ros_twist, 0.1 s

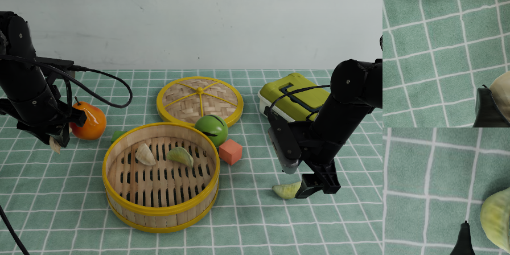R 379 -176 44, 2 18 -98, 99 12 5, 55. L 431 256 109, 18 -2 -98, -21 -98 -2, 24. Camera 11 27 510, 74 -2 -67, -2 -100 1

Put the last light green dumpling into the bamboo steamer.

right_twist: {linear: {x: -0.005, y: 0.007, z: -0.046}, angular: {x: 0.02, y: -0.02, z: 0.02}}
right_gripper: {position: 0.044}
left_twist: {linear: {x: -0.074, y: -0.246, z: 0.002}, angular: {x: 0.11, y: 0.01, z: -0.39}}
left_gripper: {position: 0.011}
